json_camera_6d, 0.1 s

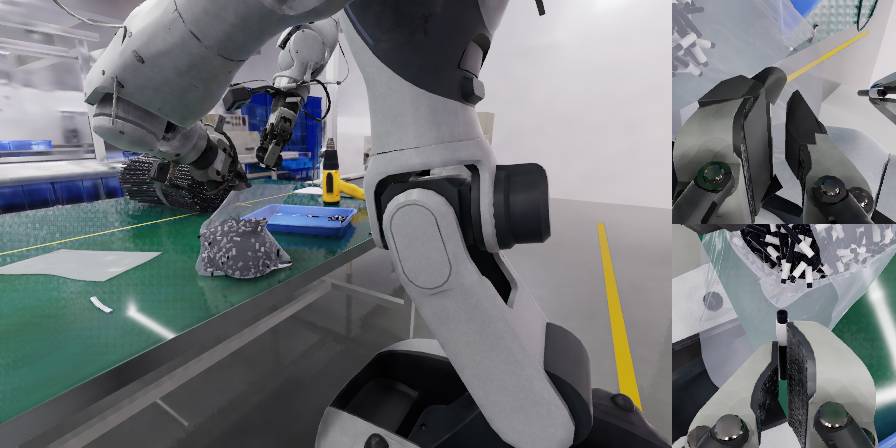R -142 -126 703, -27 96 -12, -51 -4 86, 3. L -185 -84 655, 27 27 92, 17 -96 23, 0. Camera 273, 0 -96 -26
{"right": {"position": [-0.142, -0.126, 0.703], "rotation": [-0.819, -0.292, -0.493, -0.505, -0.038, 0.862], "gripper": 0.003}, "left": {"position": [-0.185, -0.084, 0.655], "rotation": [-0.947, -0.093, 0.307, 0.169, -0.958, 0.231], "gripper": 0.000}}

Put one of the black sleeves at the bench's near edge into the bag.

{"right": {"position": [-0.154, -0.110, 0.689], "rotation": [-0.803, -0.301, -0.514, -0.531, -0.029, 0.847], "gripper": 0.000}, "left": {"position": [-0.185, -0.085, 0.655], "rotation": [-0.947, -0.092, 0.307, 0.168, -0.958, 0.231], "gripper": 0.000}}
